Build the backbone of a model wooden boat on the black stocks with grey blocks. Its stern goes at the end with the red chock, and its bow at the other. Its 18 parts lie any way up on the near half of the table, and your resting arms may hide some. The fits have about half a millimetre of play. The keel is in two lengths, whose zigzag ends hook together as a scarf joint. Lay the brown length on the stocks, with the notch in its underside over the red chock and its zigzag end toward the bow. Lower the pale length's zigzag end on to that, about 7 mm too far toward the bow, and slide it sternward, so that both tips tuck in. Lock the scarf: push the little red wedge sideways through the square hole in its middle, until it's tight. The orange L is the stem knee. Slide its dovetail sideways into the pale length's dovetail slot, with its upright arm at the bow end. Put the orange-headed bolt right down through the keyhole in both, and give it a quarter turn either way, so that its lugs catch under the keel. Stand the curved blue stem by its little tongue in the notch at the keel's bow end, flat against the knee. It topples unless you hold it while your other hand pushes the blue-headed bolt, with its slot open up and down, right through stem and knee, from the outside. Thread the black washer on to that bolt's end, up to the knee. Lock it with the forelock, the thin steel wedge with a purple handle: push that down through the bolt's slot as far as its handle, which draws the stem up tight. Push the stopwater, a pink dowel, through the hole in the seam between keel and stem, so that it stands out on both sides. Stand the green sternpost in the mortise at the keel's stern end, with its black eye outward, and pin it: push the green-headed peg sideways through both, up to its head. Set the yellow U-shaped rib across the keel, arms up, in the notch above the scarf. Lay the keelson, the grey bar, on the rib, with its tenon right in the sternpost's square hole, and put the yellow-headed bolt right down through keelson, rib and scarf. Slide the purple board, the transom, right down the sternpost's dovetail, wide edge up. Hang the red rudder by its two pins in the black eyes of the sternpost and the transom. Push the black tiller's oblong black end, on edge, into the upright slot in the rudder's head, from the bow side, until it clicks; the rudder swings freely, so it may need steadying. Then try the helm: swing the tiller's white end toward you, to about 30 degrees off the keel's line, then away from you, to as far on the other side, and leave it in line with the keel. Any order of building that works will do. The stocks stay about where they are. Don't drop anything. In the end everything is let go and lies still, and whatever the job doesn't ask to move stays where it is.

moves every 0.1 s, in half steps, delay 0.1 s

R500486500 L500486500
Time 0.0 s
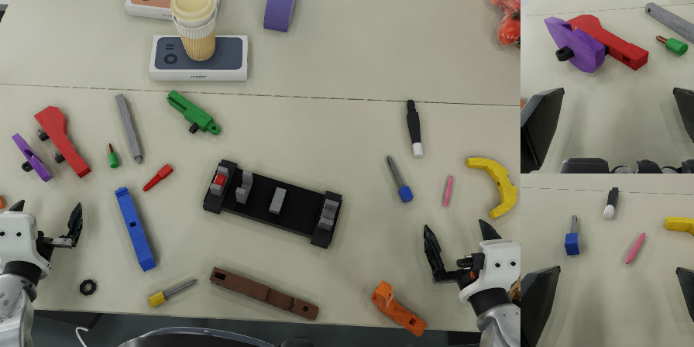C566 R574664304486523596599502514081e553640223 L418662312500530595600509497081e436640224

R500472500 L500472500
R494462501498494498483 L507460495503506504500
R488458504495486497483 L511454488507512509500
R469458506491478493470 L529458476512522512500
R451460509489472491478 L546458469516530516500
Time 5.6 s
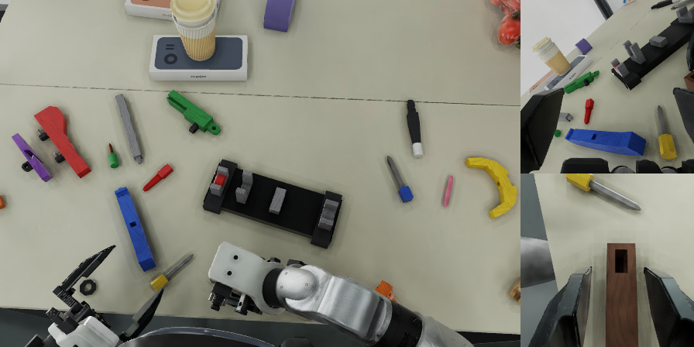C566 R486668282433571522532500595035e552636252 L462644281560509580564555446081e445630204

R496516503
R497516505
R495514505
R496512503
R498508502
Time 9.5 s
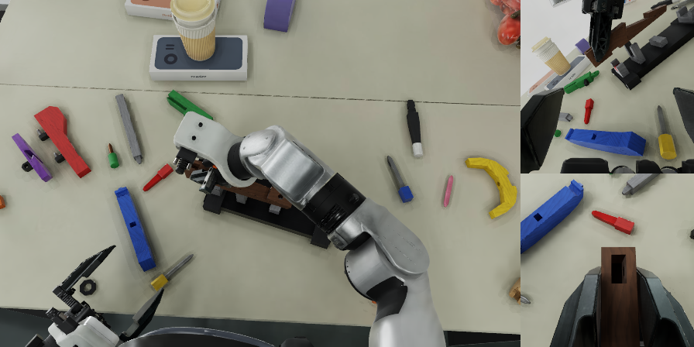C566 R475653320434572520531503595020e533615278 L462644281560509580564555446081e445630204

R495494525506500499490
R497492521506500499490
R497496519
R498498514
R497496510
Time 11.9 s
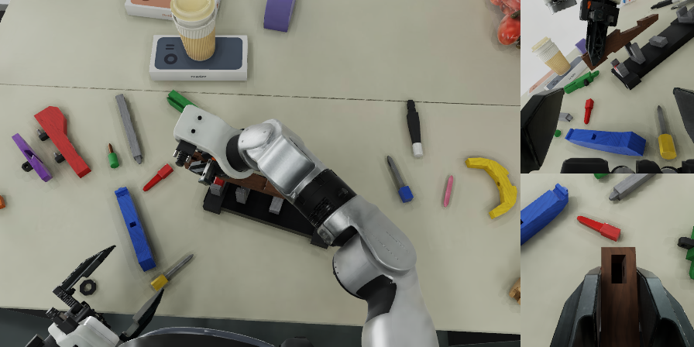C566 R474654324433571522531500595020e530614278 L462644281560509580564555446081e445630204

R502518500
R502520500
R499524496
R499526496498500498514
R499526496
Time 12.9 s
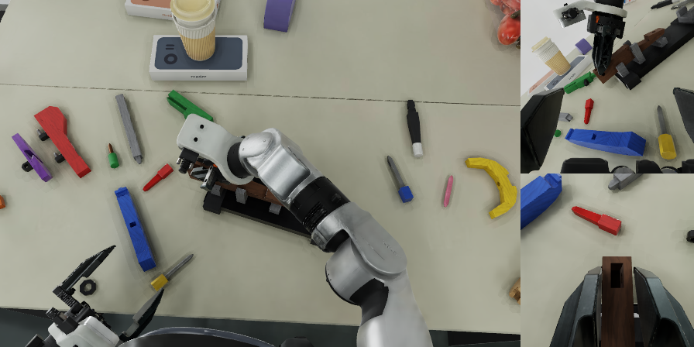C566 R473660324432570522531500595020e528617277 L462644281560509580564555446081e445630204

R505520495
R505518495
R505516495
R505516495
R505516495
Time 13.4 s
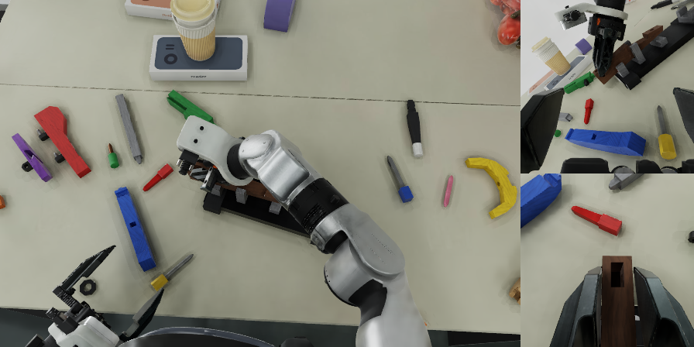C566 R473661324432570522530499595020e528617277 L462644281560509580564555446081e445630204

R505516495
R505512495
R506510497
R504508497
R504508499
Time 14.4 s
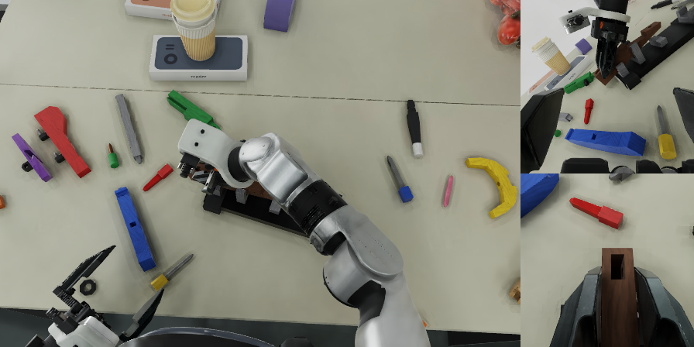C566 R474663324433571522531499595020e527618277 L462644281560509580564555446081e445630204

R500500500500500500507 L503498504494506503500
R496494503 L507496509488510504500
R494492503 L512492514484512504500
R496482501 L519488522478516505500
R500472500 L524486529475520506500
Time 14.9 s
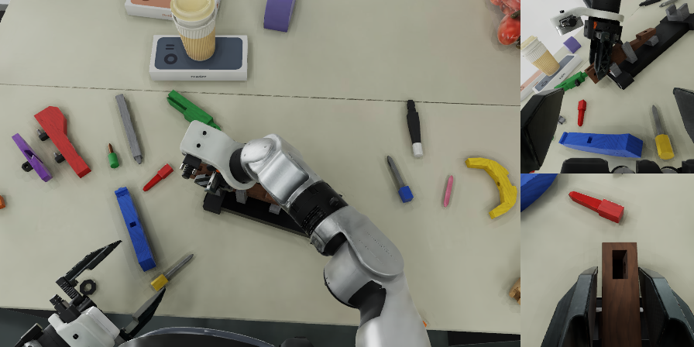C566 R475664324434572522531500595026e528618277 L464644283566518573557551436081e439629207

R504466497 L529482536471522508500
R501464496 L532482540469524508500
R511460490499500504500 L534482542467524509500
R522456487499502506500 L534482544465522509500
R526464486501506506500 L534484544463522509500
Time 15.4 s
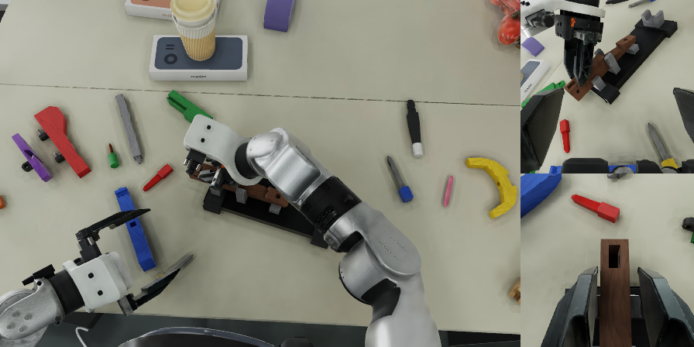C566 R479657323435572523532498595026e534617276 L471639292577536553539539417081e425628223

R520476483499506506500 L534486542463522509500
R526482482499508508505 L536490541461522509500
R538480485499512508505 L532492544459520512500e486454635
R554478480501518510500 L530494542463518511500e501454621
R561474475502520512500 L526500539465516509500
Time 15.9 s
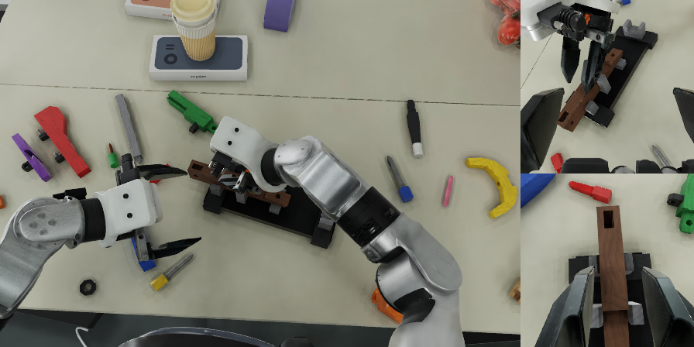C566 R489655320435571529540500592031e545619273 L481634301581553526518521404081e419623251

R548476479501516510500 L518502528473510506500
R548472481502518512500 L510502525481508507500
R554474482502520512500 L507498523487506506500
R574476480502526512500 L510492531490506503500
R543476488503516510500 L506492525494502503500
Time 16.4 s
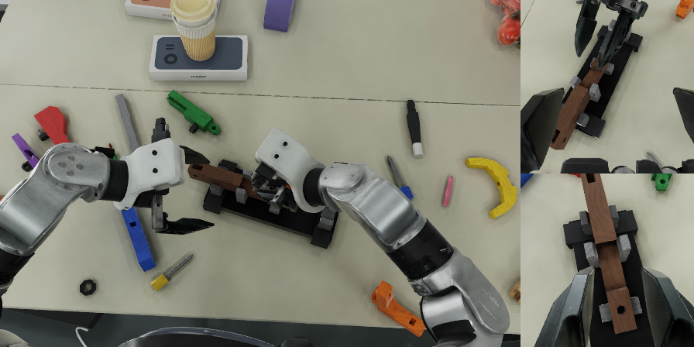C566 R503653315437568539554502584031e556622264 L486635304581558509508504400081e422619264

R545476488501518510500 L501492522
R557478486501522510500 L501490520501500504500
R576480479500528512500 L503484524
R574474480500530512500 L503484524502500502500
R574472482500530512500 L501486522
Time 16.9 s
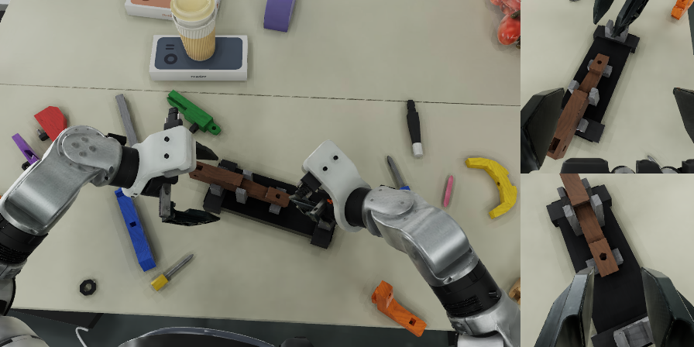C566 R517651311442565549568506573031e564624253 L487636306580560504505500400081e425618269

R571474484500528512500 L501484520502500500500
R574478484500530512500e517506445 L499484518
R576478483500532512500e513508448 L497482519506498501500
R569480486499530508500 L496482517508498501500
R571480484497530508500 L498480516510498499500
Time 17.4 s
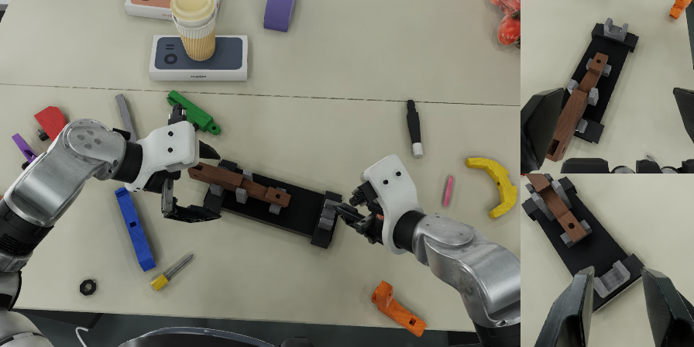C566 R532648307450562560582513555031e568625241 L487636307580560501504497400081e426618270

R576482481495532509500 L498482516508496499500
R570486482495528509500 L498484512508496499500
R571486484495530509500 L497488510506498499500
R576488481493532507500 L499494506
R566490481493528507500 L501496504
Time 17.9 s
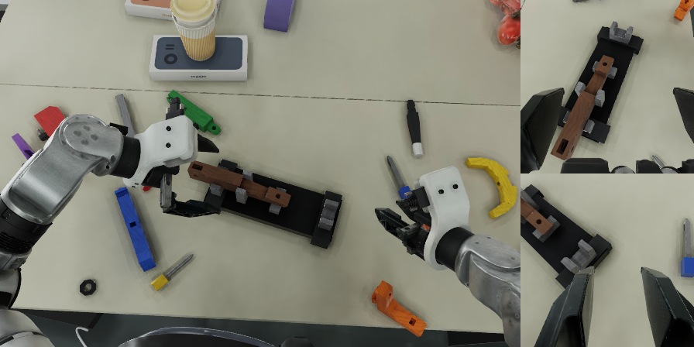C566 R547646303461563567592519535031e570624234 L487634309580560504505500400081e426617271

R570492480491530507500
R576494477489534508500e512476470
R564496481491530505500e512472472
R562494481491530505500
R567492485491534507500
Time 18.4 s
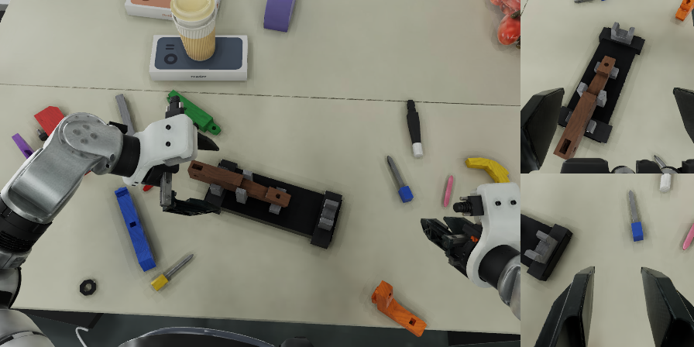C566 R561646299474567570596524513031e571620229 L487634309580560505505501400081e426617271

R554496484491528505500
R558500480489530506500
R565502477486534504500e510468483
R579506473482540502500e512460482
R580502477482542502500
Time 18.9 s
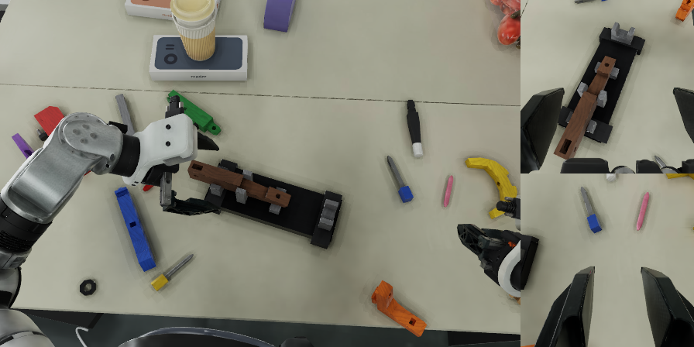C566 R576646295491574567596524486031e572617227 L487634309580560505505501400081e426617271

R574508478482542502500
R573512476482542500500
R569518474479542497500
R569522476481542495500
R568526479481542493500
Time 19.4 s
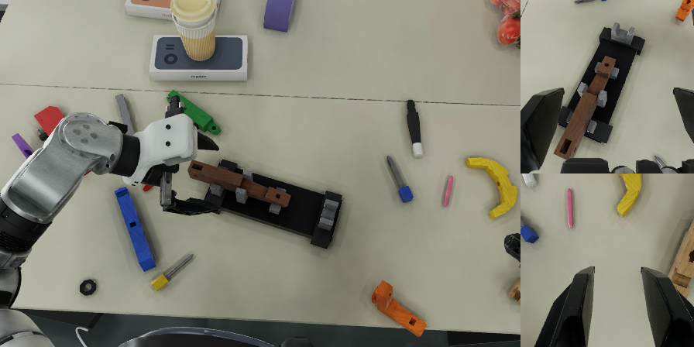C566 R591649291512582556588517455031e574613228 L487634309580560505505501400081e426617271

R568532479481542493500
R560536480481536491500
R550538481485530492500e493524523
R538534483487522492500e493528521
R532530483489516493500
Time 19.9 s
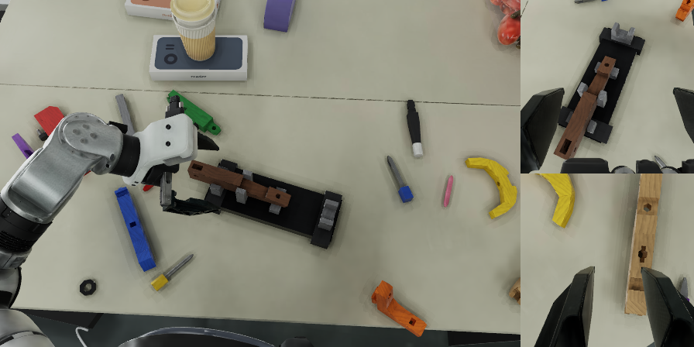C566 R600657289527587542575508435031e573615232 L487634309580560505505501400081e426617271

R532518485491512491500
R523520489495508495500
R517520492495506497500
R515516494497504496500
R513512494497504496500
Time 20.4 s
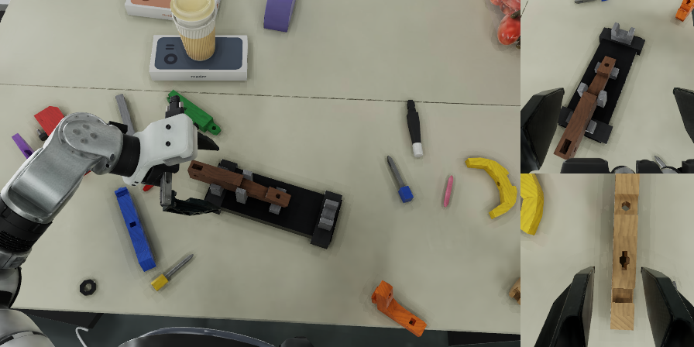C566 R605661288533587537572502431031e572618235 L487634309580560505505501400081e426617271

R511510494
R510512497
R508514497
R508508497
R505502495
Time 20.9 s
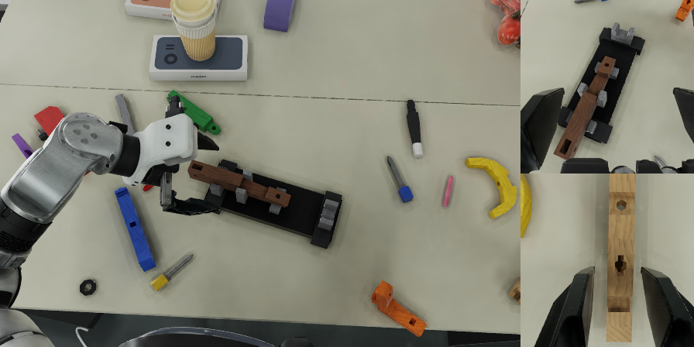C566 R606664288534587536571501430031e572618235 L487634309580560505505501400081e426617271

R505500495
R505498495
R505498495
R505498495
R503498495
R504500497
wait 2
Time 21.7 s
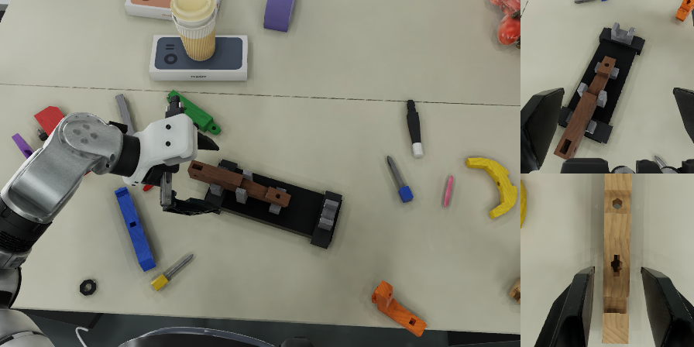C566 R606664287534587536571501430031e572618235 L487634309580560505505501400081e426617271

hold
hold
R503510506
R507520509
R507520507
R503526504
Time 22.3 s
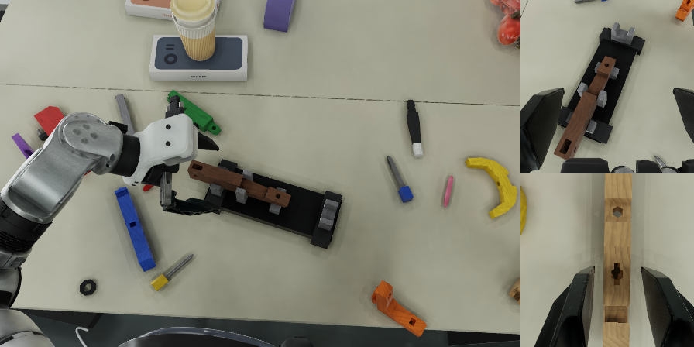C566 R608665289535586536571501430031e572618236 L487634309580560505505501400081e426617271

R500526502
R501526504
R502522502
R500522502
R500522502
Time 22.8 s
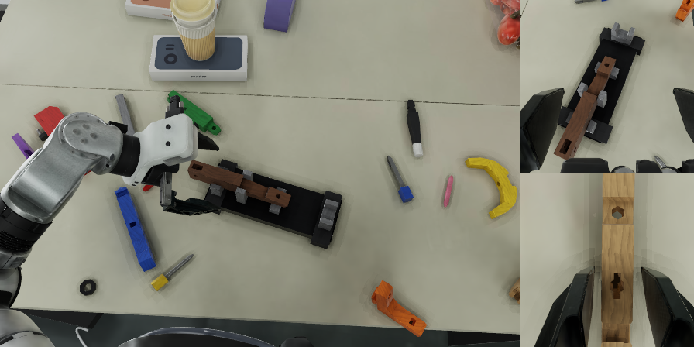C566 R609669289535586536571501429031e572619238 L487634309580560505505501400081e426617271

R498518502
R498514502
R498512502
R496510503
R496508501
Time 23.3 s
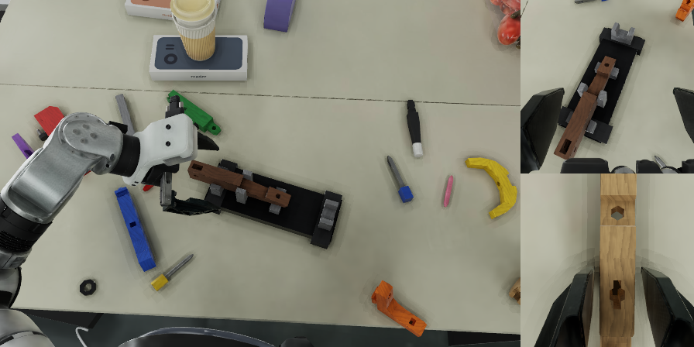C566 R609671290535586536571500429031e571619239 L487634309580560505505501400081e426617271

R494506501500500502478
R496506501500500502478
R496506501500500502487
R496506499498500502490
R496504499498500500490
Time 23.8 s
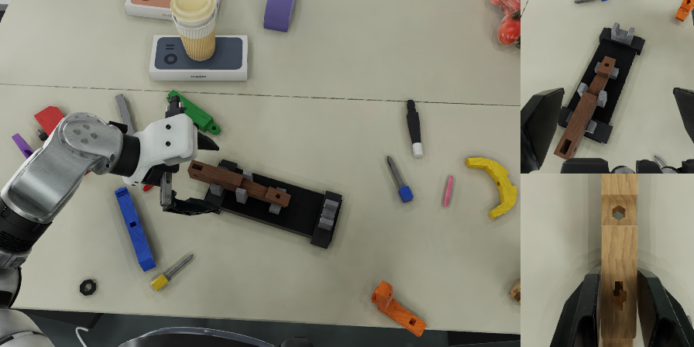C566 R609671290535586536571501429020e571619239 L487634309580560505505501400081e426617271

R496504499498500500490
R496504501
R496504499
R496504499
R496504499
R498504498
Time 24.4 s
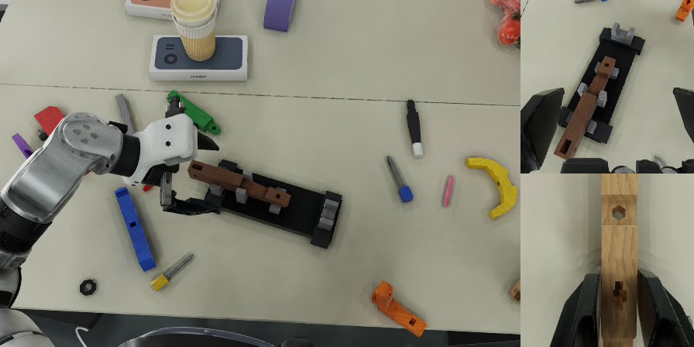C566 R609671290536586535570500429020e571619239 L487634309580560505505501400081e426617271

R498504498
R498504498
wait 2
R498488498
R497474496
R492464497500492502490
R494456501502484498490
R485452510503474495490
R470454518505466495490
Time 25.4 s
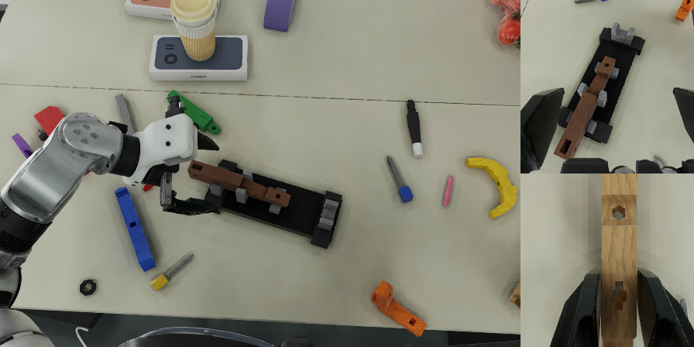C566 R606668288531588536576500435020e572618237 L487634309580560505505501400081e426617271

R453458523506460497490
R443458526505456495490
R435460529505454495490
R431462530505452495490
R427464528506452497490
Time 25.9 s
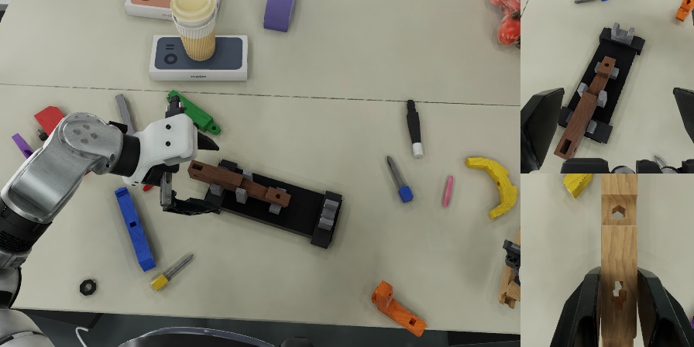C566 R593663292517588545593501463020e573615234 L487634309580560505505501400081e426617271

R425468527503452495490
R425472525503454495490
R425474525503454495490
R454476518505470495490
R456478520505470493490
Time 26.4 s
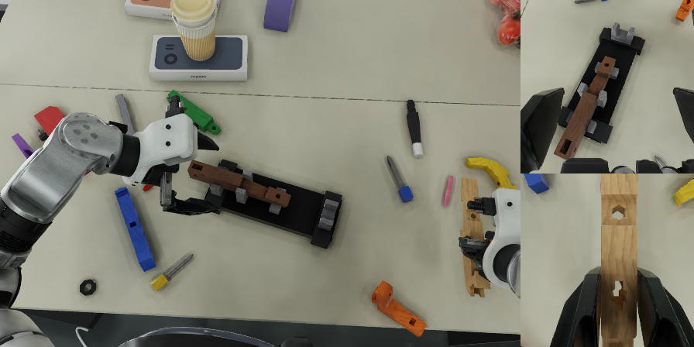C566 R575660295499587548600504496020e574613234 L487634309580560505505501400081e426617271

R448478521505466493490
R460480520505474493490
R458482516503472494490
R448480521503466494490e501480522
R458482520505472493490e503480520
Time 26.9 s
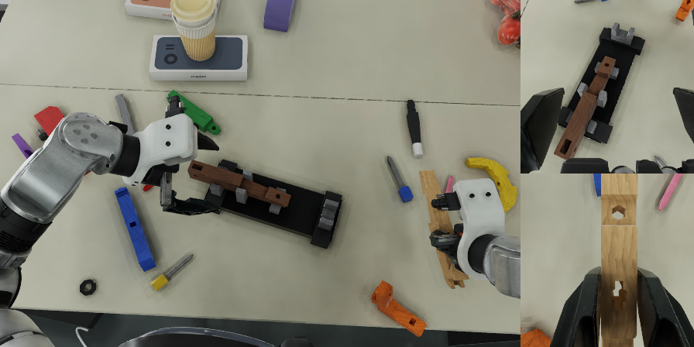C566 R563658299487587548598503520020e574612238 L487634309580560505505501400081e426617271

R456488516503472494490
R446486520503466495490
R458484520505474495490
R458490516503472495490
R448488519503468495490
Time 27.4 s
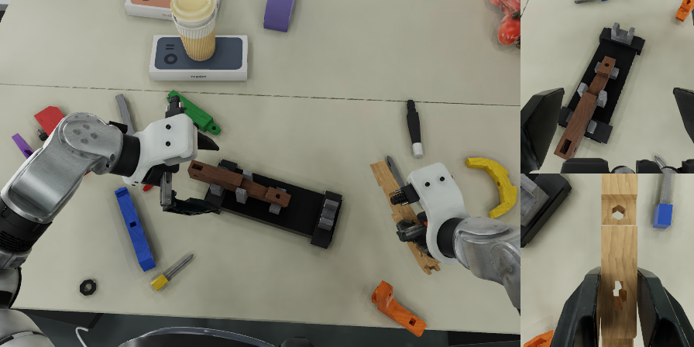C566 R551657301478587544591503540020e573611244 L487634309580560505505501400081e426617271

R431484526505458495490
R430488522505456495490
R430492522505456495490
R431490526505456495490
R433492525505456495490
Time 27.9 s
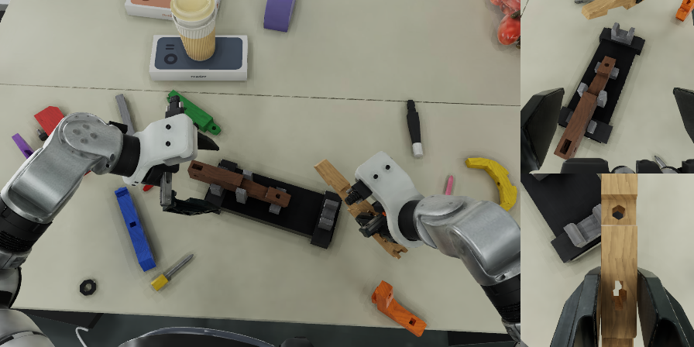C566 R534655304463586534572503570020e569611253 L487634309580560505505501400081e426617271

R443494524505458495490
R465496521505472495490
R471494522508476497490
R473494522508478497490
R471490524510476499490
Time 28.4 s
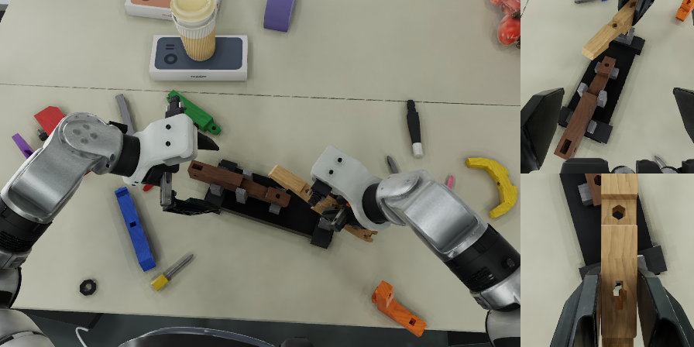C566 R523656306456587523552503585020e565610261 L487634309580560505505501400081e426617271

R483490521508484497490
R487490520508486499490
R489492520510486499490
R487490522510484499490
R489490522510486499490
